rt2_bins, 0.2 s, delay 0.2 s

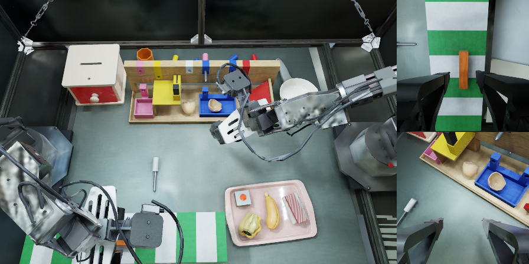R 48 -45 116, 34 47 -81, 58 -79 -21, 56. L -226 172 186, 0 -17 -99, -100 0 0, 34. Camera -289 26 770, 44 -1 -90, -2 -100 1

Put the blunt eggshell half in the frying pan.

0 137 126 124 121 131 116 31 128 128 128 128 128 128 116
